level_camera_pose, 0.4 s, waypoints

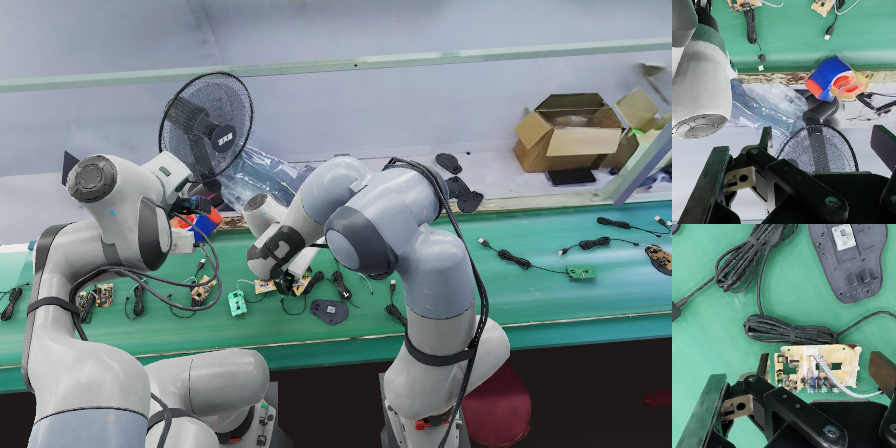R -131 1094 535, 25 95 -17, -46 -4 -89, 88. L -355 709 523, -4 88 47, -100 -1 -6, 88. Camera 1113, -2 82 56, 100 3 0
R467774384525595483454496411088 L411677381496588547400499494088

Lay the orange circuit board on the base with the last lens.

R466776384525595483454496411088
